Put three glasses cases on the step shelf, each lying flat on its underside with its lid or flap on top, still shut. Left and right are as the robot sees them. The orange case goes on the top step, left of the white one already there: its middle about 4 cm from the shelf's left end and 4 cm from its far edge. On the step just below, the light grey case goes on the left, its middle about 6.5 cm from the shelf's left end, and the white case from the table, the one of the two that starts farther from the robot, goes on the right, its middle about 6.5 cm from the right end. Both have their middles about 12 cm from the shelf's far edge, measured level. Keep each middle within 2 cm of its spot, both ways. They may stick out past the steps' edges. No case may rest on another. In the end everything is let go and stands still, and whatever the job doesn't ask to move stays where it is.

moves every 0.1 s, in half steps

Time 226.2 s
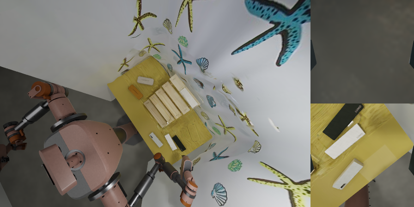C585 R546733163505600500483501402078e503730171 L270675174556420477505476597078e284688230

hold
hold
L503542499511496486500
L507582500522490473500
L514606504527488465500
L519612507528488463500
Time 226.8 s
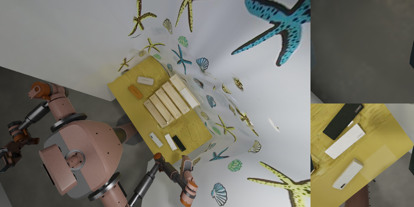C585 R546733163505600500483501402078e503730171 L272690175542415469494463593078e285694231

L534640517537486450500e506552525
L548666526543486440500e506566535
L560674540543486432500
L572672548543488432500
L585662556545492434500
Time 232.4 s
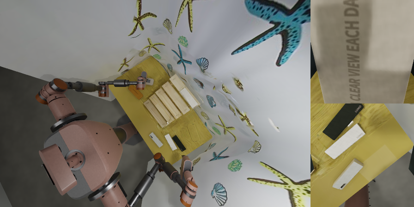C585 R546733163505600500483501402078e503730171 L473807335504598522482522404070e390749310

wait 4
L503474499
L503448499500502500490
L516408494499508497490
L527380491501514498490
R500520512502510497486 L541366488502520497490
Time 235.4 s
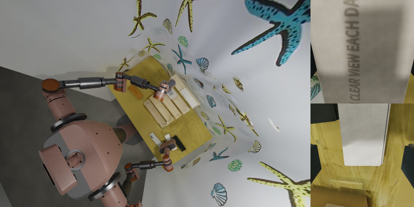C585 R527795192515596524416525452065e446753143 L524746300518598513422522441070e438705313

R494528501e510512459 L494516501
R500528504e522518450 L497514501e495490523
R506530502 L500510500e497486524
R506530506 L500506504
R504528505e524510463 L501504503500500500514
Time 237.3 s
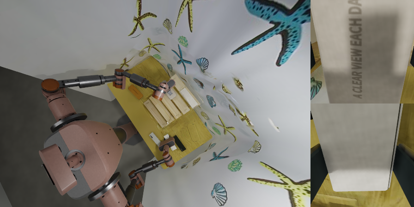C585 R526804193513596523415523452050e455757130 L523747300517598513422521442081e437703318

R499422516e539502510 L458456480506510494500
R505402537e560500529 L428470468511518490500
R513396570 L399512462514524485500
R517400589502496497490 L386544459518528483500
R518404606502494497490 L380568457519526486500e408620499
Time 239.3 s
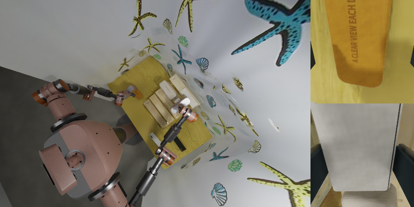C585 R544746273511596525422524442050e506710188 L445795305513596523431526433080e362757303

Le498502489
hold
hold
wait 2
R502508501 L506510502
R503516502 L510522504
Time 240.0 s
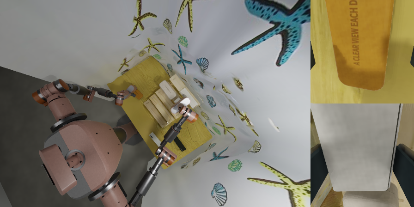C585 R545745274512596526422525443050e506710188 L446796305514596523431526433080e361757302

R502518501 L508528505
R500514500 L508528505
R498510499e514502490 L507528504
R498508499e516500489 L505530503
R503506499498500499515 L505528503
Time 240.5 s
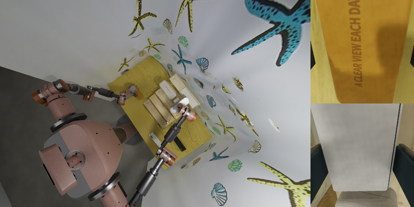C585 R544749274511596525422524442052e507711186 L448803306514596523430526433080e361757302

R503502499500500500515 L504526505
R500500500500500500510 L502516504
L501510503
Re511498493 L502504501500498500460
Re511500493 L500502500500498500460
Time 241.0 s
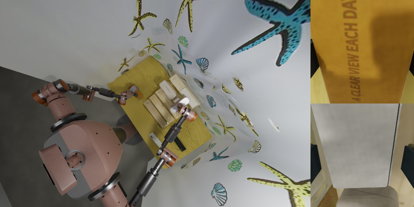C585 R544749275511596526422524442065e508711186 L448806307514596523431526433070e360757302

L500500500500500500460
L499500502500500500460
L500502500500498500460
hold
hold
hold
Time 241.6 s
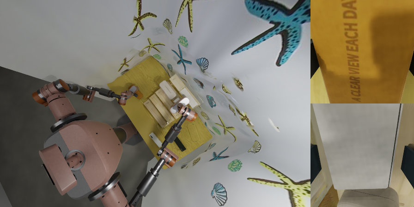C585 R544749274511596525422525442065e509711186 L448806307513596523431526433070e361757302

hold
R496472495 L502474501
R489446491 L504450500
R490430456 L525416497499502497490
R495426421 L545390496499504497490
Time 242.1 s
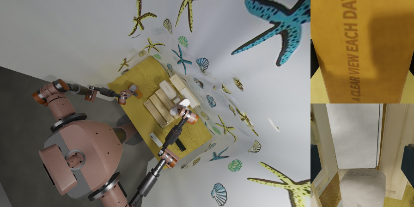C585 R542740271511596525423524442065e510710185 L449798307512597523431525432070e365757302

R505444399 L564378496500506496490
R509464389 L574378495500506496490
R509478408 L580378494500506496490
R506484431 L581380495500508496490
R504492464 L583380496500508496490
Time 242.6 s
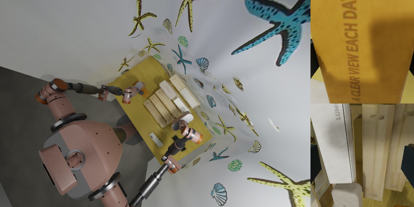C585 R544730246512596525422525443065e516717174 L469765305516596523428527437070e397748303

R502498489 L581380495499508497490
L587384498498508499490
L592388501498508499490e612404533
Re513498491 L602400511500508500490e599394546
Re513496491 L610410520502508501490
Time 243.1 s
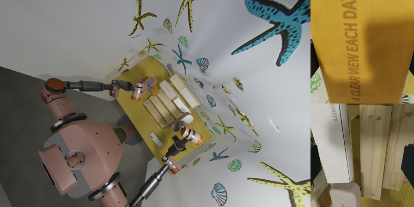C585 R543730246511596525422524442065e517718173 L492739306517596521423526442070e425726308

L619428526
L625442527e570384528
L625456530e561378531
L623462533501500503490
L604480530
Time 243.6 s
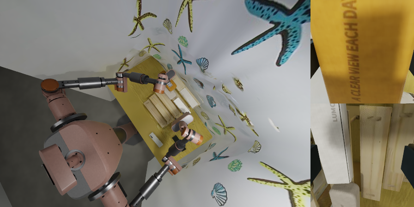C585 R543730246511596525422524442065e518717173 L523728314517596520422526443070e441699312

L589492524
L561510520e521434501
L541522514e510454506
L517516511
L504504505
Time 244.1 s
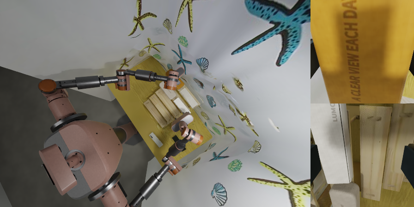C585 R543730246511596525422524442065e518717173 L535731317516597519422525442070e446687311

hold
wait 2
L501510498502498501490
L502518497
L501518498
L500516500
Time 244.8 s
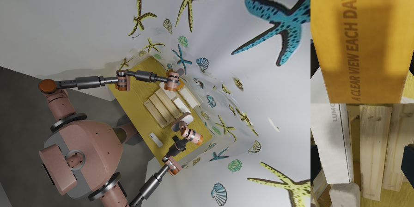C585 R543730246511596525422524442065e518717173 L535733317516597520423525442070e446687311

L500510500e496494517
L500506500e497490519
L500502504503500499514
L499502502503500499510
L499500502500500500506
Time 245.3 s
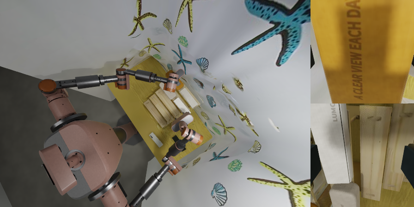C585 R543730246511596525422524442065e518717173 L535734317516596521423526442081e445686312

hold
hold
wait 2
L495480497
L493460493
L480440483
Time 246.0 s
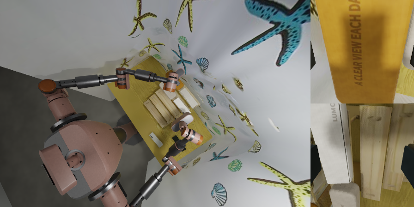C585 R543730246511596525422524442065e518717173 L533729316516596521423526442080e445685313

L468426475
L454440464
L444460455e489514521
L449478461e490514520
L461484473
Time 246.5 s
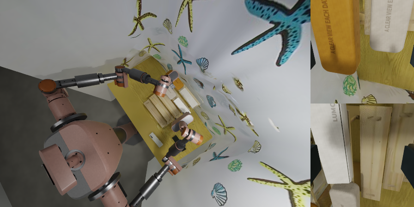C585 R543730246511596525422524442065e518717173 L522717307517596521423526442080e444686316

L479492484
L494498494
hold
hold
hold
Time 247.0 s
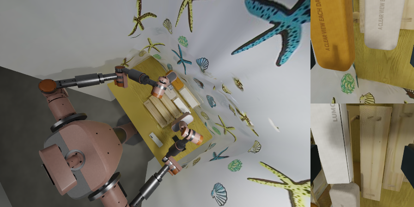C585 R543730246511596525422524442065e518717173 L520716305517596521423526442080e444687317

hold
hold
hold
hold
hold
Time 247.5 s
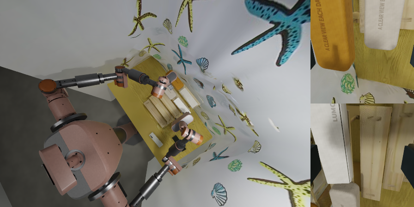C585 R543730246511596525422524442065e518717173 L520716305517596521423526442080e444687317

hold
hold
hold
hold
hold
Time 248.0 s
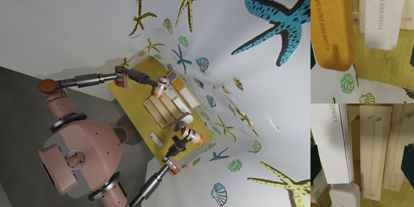C585 R543730246511596525422524442065e518717173 L520716305517596521423526442080e444687317

done
